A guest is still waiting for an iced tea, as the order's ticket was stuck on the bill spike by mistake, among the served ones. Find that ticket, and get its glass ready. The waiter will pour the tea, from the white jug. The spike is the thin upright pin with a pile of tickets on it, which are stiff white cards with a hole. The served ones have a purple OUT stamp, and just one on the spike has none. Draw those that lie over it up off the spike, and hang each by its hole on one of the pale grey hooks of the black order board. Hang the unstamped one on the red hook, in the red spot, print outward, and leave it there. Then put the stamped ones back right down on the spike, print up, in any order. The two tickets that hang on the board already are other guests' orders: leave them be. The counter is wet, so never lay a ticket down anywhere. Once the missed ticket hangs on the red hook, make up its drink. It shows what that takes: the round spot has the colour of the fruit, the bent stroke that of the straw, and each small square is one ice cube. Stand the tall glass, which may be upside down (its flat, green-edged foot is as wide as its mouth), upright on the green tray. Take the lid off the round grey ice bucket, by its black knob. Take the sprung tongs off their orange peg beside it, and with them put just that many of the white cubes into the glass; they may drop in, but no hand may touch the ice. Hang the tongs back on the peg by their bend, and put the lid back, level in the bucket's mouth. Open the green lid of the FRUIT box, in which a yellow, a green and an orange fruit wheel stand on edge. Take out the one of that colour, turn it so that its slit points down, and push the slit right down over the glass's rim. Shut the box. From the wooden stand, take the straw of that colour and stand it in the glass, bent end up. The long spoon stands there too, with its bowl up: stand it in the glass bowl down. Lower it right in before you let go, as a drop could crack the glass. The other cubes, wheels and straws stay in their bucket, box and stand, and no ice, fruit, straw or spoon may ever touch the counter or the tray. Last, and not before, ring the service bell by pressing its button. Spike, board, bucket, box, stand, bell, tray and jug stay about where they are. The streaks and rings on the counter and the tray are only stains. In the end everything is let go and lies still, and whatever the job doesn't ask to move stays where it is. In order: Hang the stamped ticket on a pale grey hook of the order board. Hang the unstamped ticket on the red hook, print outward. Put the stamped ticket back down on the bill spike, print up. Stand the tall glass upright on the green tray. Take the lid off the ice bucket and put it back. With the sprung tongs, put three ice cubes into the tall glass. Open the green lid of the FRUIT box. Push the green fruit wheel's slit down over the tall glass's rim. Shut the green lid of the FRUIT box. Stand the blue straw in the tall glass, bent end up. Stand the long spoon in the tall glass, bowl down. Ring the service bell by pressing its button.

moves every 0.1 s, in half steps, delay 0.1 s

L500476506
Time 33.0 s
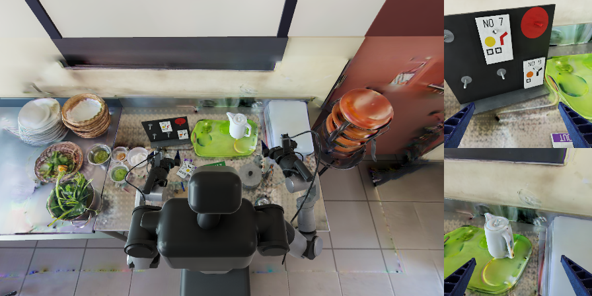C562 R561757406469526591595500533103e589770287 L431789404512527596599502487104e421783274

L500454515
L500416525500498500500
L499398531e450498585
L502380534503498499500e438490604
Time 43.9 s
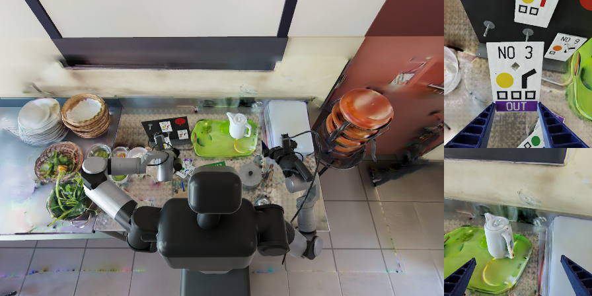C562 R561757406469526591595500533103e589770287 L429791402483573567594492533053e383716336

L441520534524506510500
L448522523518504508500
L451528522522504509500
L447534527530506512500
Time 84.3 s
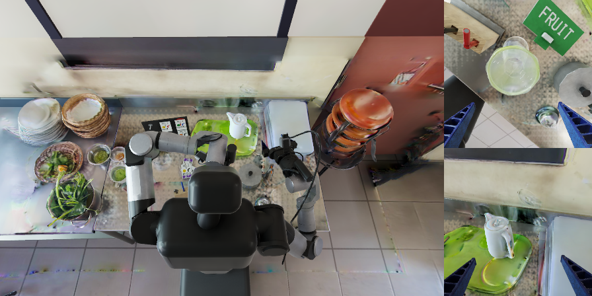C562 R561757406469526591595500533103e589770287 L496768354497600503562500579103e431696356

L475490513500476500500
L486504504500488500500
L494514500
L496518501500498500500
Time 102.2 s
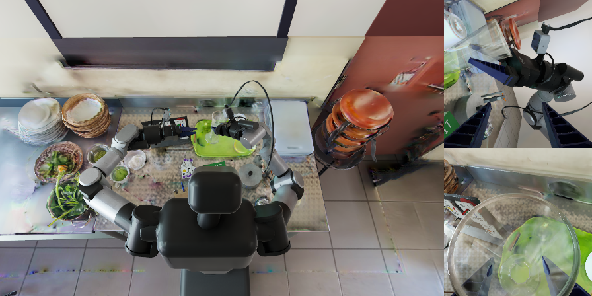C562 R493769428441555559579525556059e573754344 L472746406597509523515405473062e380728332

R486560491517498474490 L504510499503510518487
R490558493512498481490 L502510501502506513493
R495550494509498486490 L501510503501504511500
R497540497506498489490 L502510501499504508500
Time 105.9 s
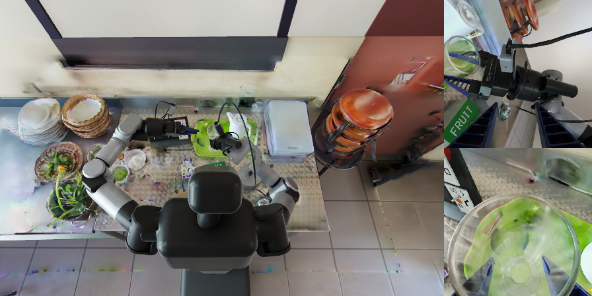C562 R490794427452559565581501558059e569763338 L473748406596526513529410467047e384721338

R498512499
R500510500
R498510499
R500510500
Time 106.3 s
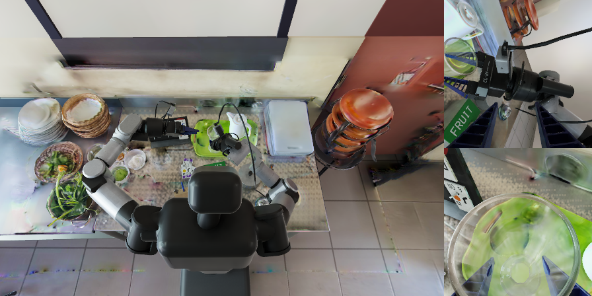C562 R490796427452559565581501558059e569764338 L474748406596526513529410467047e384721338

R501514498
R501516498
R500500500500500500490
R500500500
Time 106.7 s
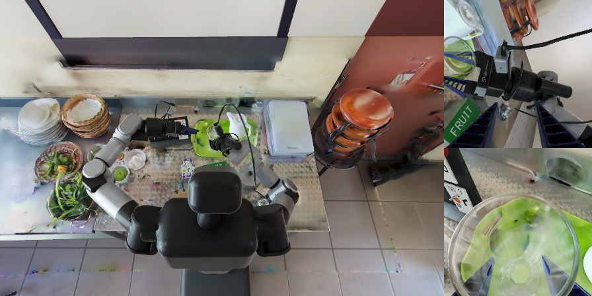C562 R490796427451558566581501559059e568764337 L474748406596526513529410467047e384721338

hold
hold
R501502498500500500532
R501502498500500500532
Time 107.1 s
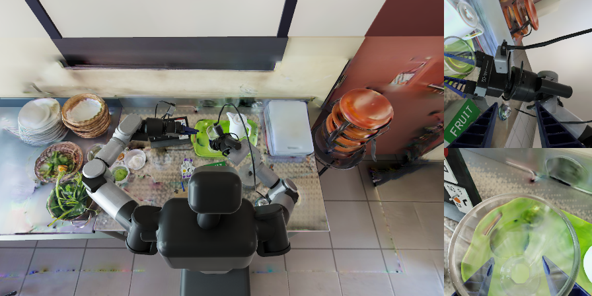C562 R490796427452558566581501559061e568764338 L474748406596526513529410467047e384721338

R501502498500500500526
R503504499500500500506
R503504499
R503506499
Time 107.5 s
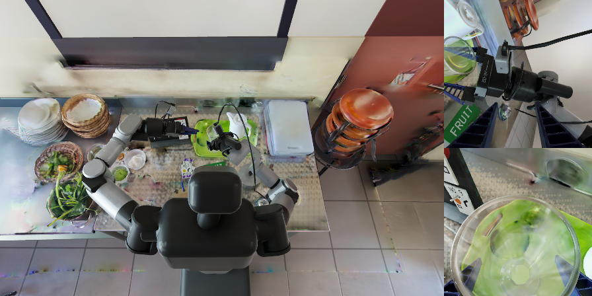C562 R489795427451557566581501559089e568764337 L474748406596526513529410467047e384721338

R503506499
R503506499
R503506499
R503506499
R501504498
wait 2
R511490485 L513508494505506504500
R522478471 L525518487512510508500
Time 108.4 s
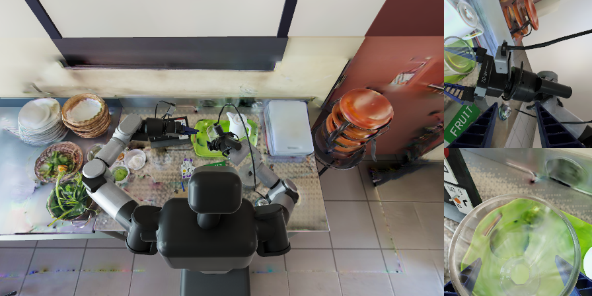C562 R490796427451557566581501559089e569764337 L474749405596527513529410467047e385721338

R536466461498502499500 L539524483517516512500
R540462454 L544528480519518512500
R530470465 L535520484514514509500
R538478468494504500500 L532520485514514509500
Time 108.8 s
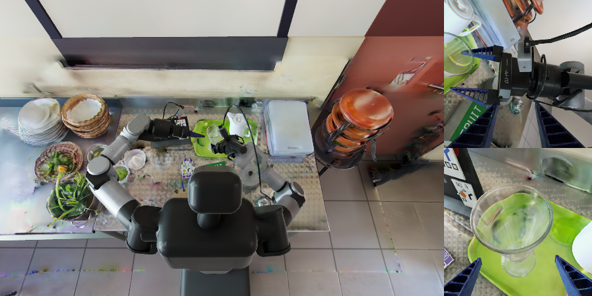C562 R496790419452558566581501558089e576763333 L481754402594533506532417454047e388722341

R551480464490506499500 L537524482518516510500
R551478470494506498500 L537522482516516509500
R551484472492506499500 L535524482515516511500
R558488468488508498500 L540526481517516512500
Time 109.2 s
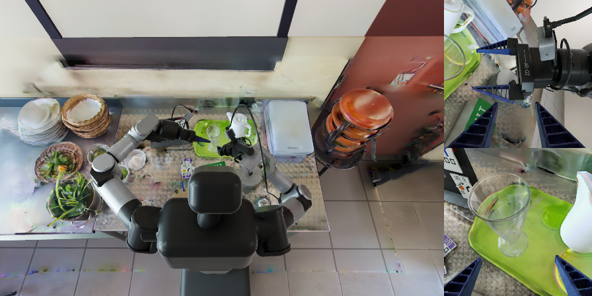C562 R506786413455562564583504555089e583761330 L487759399592539500532426441047e391722344

R561488473490510497500 L537522482518516510500
R557490472490508499489 L538522481518516510500
R562490469486510498489 L540526481517516512500
R560490475489510496494 L538524481515516511500
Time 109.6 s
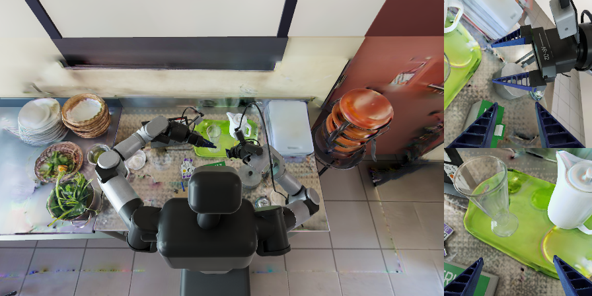C562 R517784407460568561587507549082e590758326 L495765395588547496530437429047e396722348

R558488475490508499493 L537524482518516510500
R564492470488510498494 L540526481520518510500
R561490473489510496500 L538524481516518509500
R559490473489508496500 L537522482515516511500
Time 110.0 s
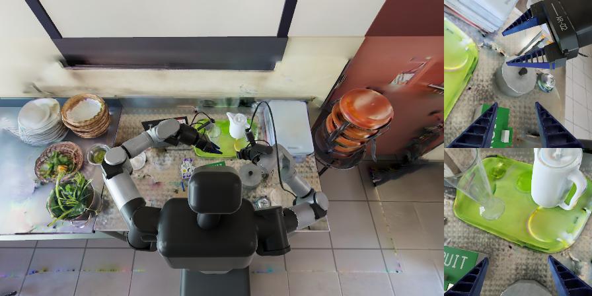C562 R530782401465574557590510543074e596753322 L502771391583555491526448418047e401721351

R564490470488510498500 L539526483519516512500
R561490473488510498500 L538522481518516510500
R559490473488508498500 L538524481516516509500
R565490473489510496500 L539528483517518512500
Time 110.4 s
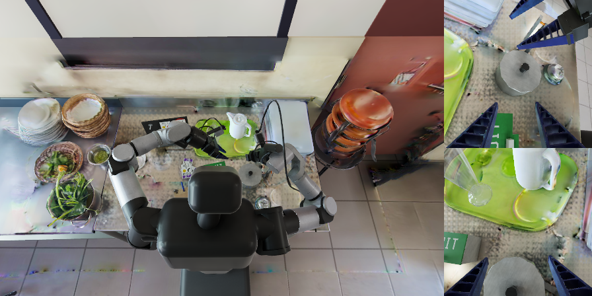C562 R541780395469579553592512537074e601749317 L510777388577562490520461410047e408719354

R563492474489510496500 L537524482517516512500
R561492473488510498491 L536524484518514510500
R566492471488510498491 L538526481517518512500e540500513
R561492473489510496495 L536524480515516511500
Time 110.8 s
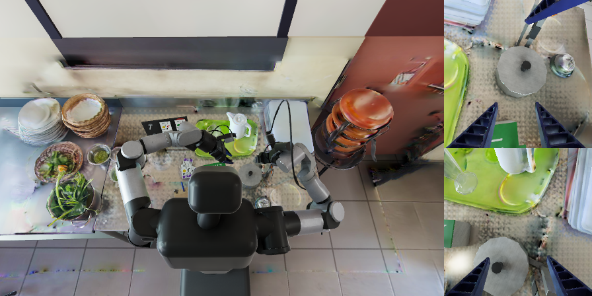C562 R554779389473584547595514530068e606744312 L517783385570570489511474404047e416718357

R561490473489510496490e524456470 L538520485516516509500
R564490470488510498490e525450466 L539526483520518510500
R561492473489508496494 L537524482518516510500
R554494475489508496500 L535524484516514509500
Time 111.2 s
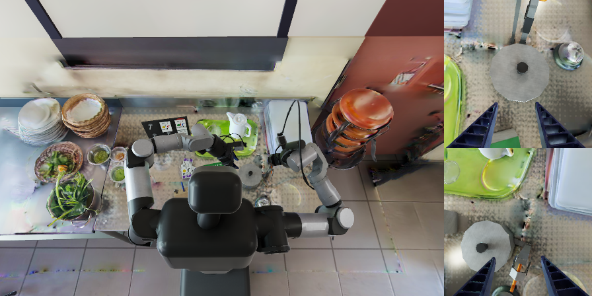C562 R566777384477588542596514522056e610737306 L525788381563577490501487401047e425718359

R549492478490508499500 L534524486514514509500
R541494482492506499500e512466476 L530522486512512508500
R535494484494506498500e513462479 L523516493510508507500
R527496488494504498500 L518516495507504504500
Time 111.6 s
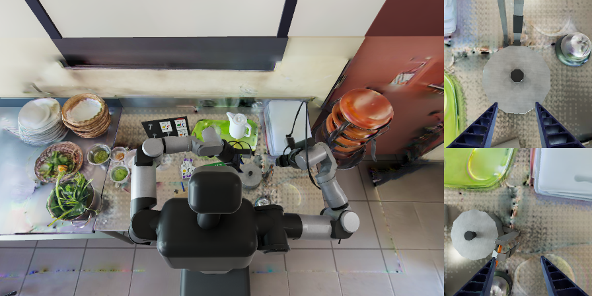C562 R575776379480591537597514517056e612732302 L531793378558581492492496400047e433717360

R518498491 L515514499
R515498492496502499500 L511514499502502501500
R513498492e506476489 L511510499
R513498494498504499500e506472487 L509510499
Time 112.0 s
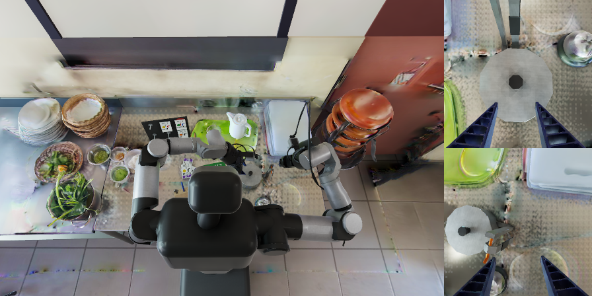C562 R579775378481592535598514515056e613729300 L534796377556582493490499400047e437717360

R513498494 L509510499502500501500
R510498495496502499500 L509510499
R510498495 L509508499
R505500497 L504502501
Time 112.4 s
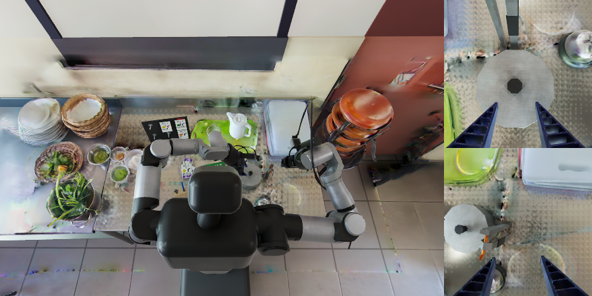C562 R581775377483592534598514513056e613726299 L535798377556583494490499401047e439718360

hold
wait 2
L510512503500502500500
L518524502
L521526500
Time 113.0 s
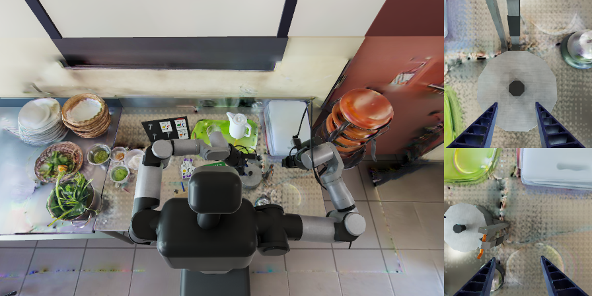C562 R582775376483593534598513513056e613726299 L537800377556583494489500401047e441719360

L512514502
L508512502
L510514501
L511514499
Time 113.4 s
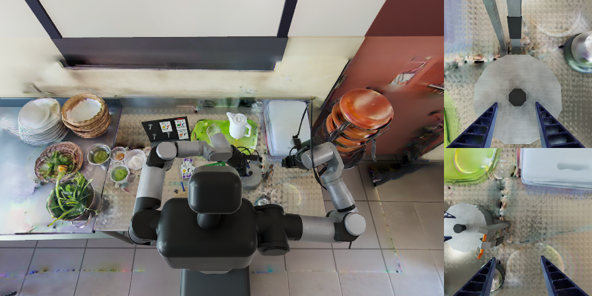C562 R582775376483593534598514513056e613726299 L539804377556583493489500401047e444722359

L509512499
L509512499
L509514499
L506510500
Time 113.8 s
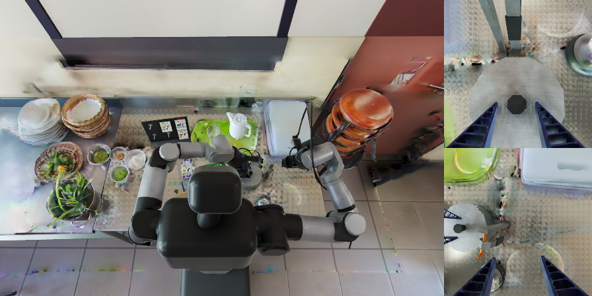C562 R581775376483593534598514513056e613726299 L541806377556583493489499401047e446724359

L502504501
hold
hold
hold
L502500501502500501462
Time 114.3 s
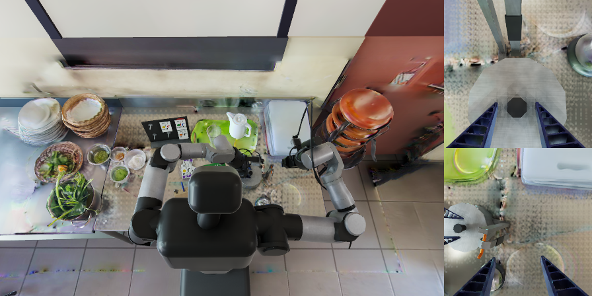C562 R582775376483593534598514513056e613726299 L542807377556583493489499401047e447725358

L502500501502500501462
L501498498500502500476
L500498500500500500489
L500500500498500499489
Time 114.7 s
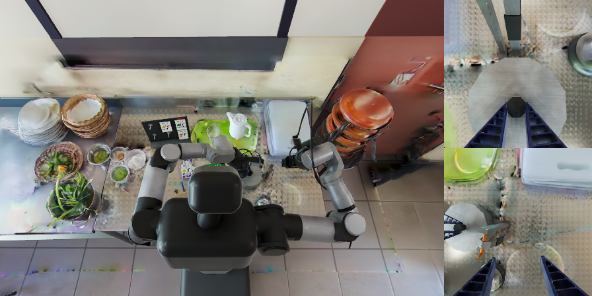C562 R582775376483593534598514513056e613726299 L542807377555583494488500401022e447725358

L501500498500500500489
L502498501
hold
hold
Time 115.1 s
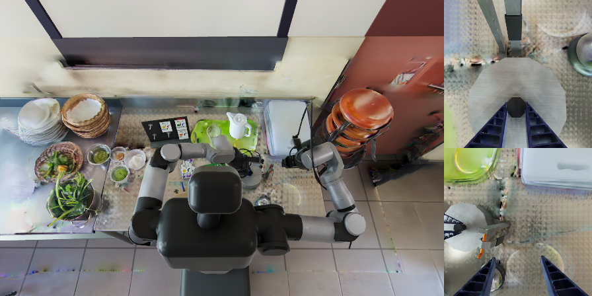C562 R582775376483593534598514513056e613726299 L542807377555583494489500401022e447724358

hold
R487498494500504500500 L500474500
R474496490499508497500 L498448499
R472498489500506494500 L474446502500506500490
R473500492502506494500 L449460503500512500490
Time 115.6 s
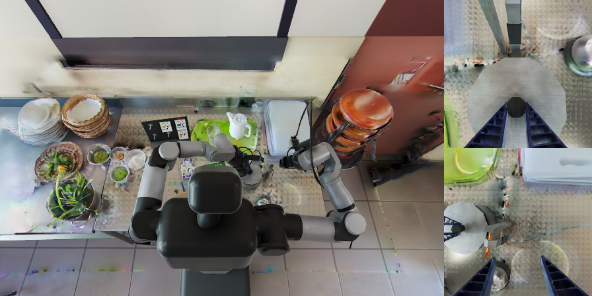C562 R578774375485593533599513509056e614725299 L540802377555583493488500401022e445721359

R473502492501506496500 L435472507498510499490
R471506491499506496500e503470505 L436476503499508497490
R470510490500508494500e501466509 L434478504501508498490
R468514488500508494500 L432480502500508500490
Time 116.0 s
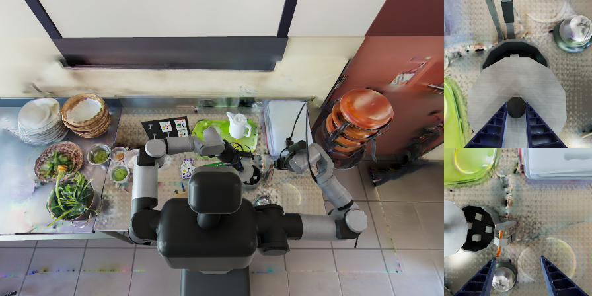C562 R573775373490593534600509503056e614721300 L527796378554583489480500402022e434718360

R475508492 L456486501
R481514494501504496500 L456486501
R480522496500510494500 L442482503499502497490
R478526491500508494500 L429480507
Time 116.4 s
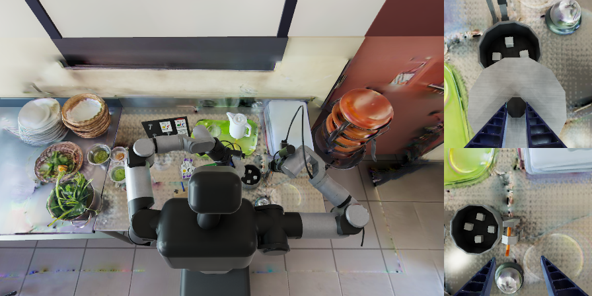C562 R568778371495594535600506497056e614717303 L516793379554584488477500403022e423716359

R485516495 L455486503
R489522496499504497500 L456486501
R492532499499508496500 L443482501500498500490
R491540495499506496500 L429482507500494500490
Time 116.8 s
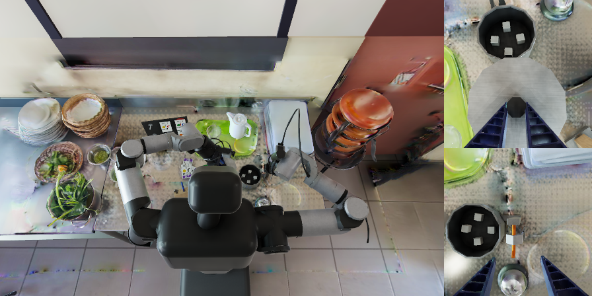C562 R566783371500594535600503491056e613714306 L504790380554583487478500403022e413715356

R491528495 L458486501
R494520500498502499500 L457488503501496498490
R497518503 L451484501501494498490
R497520503501502498500 L448486506500492500490
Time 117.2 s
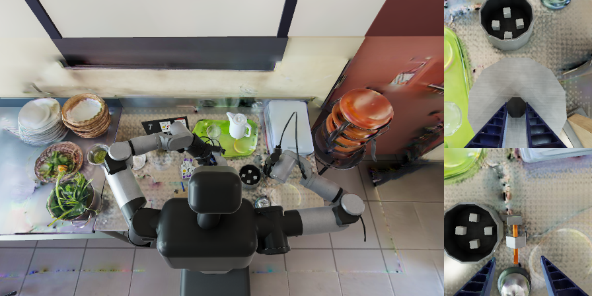C562 R565788370503594534599501489056e612718309 L493788381554583489481500402022e404713352

R499516504 L462488501498494499490
R497512501 L474490502
R499510502 L479492502500498500490
R499512504 L481492500501496498490
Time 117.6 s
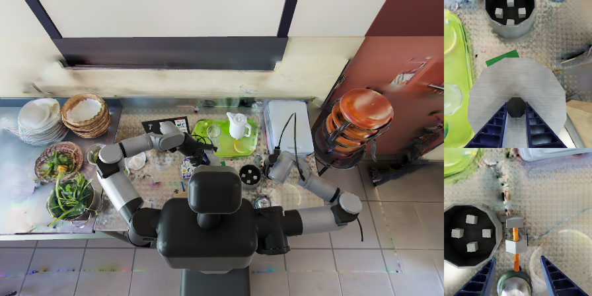C562 R565791371504594534599500488056e612721310 L485786382554583491485499401022e398711349

R499512504 L483492501
R499510504500502500500 L487494500500498500490
R499508504 L489494501500498500490
R499508504 L487494502
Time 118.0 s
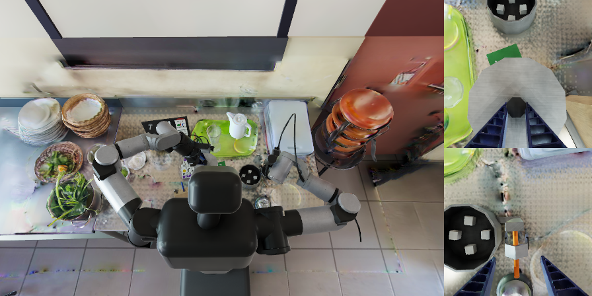C562 R565793371505594534599500487056e612723311 L482785382555583492487499401022e395710347

R499506504 L487494502501496498490
R499506502 L489494501
R499504502 L496496501
hold
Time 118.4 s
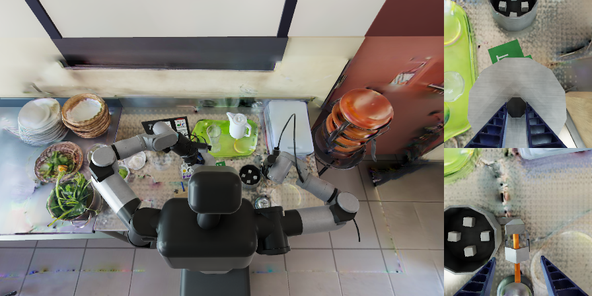C562 R565795372505594534599500487055e611724311 L479785382555583493488500401022e393710345

hold
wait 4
R500516506
R501528511
R499530508499498502500
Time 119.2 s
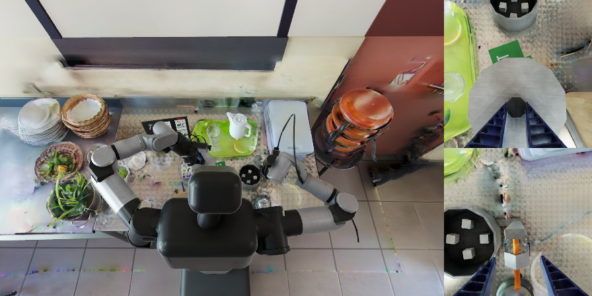C562 R565797373505594534599500487055e611726312 L479784382556583493488500401022e393710345

R498520506
R501518504
R501516504
R501514504
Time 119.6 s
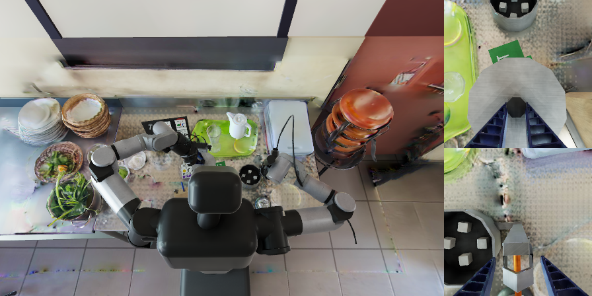C562 R565801374504594534599500488055e611729312 L479784382556583493488500401022e393710345

R499514504
R499514504
R499512504
R501510504
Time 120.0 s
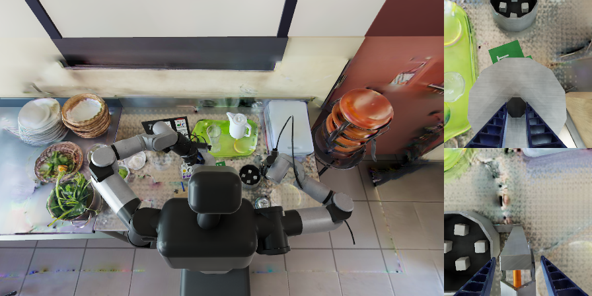C562 R565804375504594534599500488055e610731312 L479784382556583493488500401022e393710345

R499506502
hold
hold
hold
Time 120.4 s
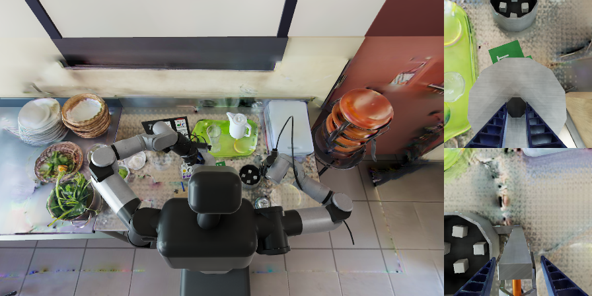C562 R565805375504594534599500488055e610732312 L479784382556583493488500401022e393710345

R500500500500500500476
R500500500500500500476
R500500500500500500486
hold
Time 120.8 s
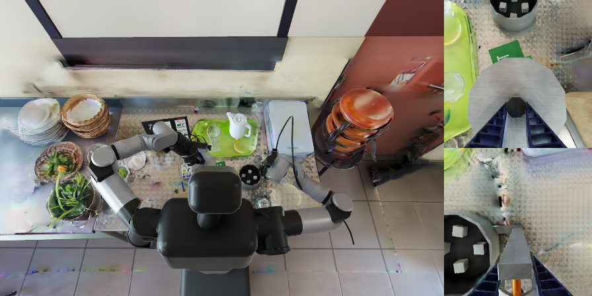C562 R565805375504594534599500488033e610732312 L479784382556583493488500401022e393710345

hold
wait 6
R500482500
R500464500
R499464483
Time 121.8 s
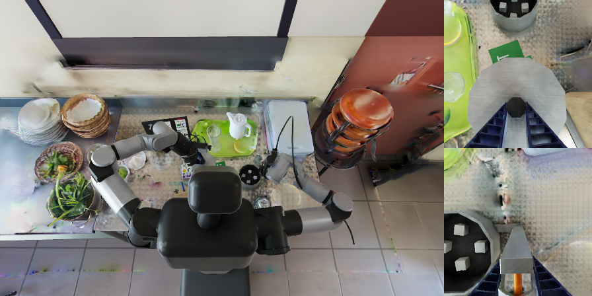C562 R565803375504594534599500488032e610731312 L479784382556583493488500401022e393710345

R495476463
R492490445
R492494441
R469480459500488500500
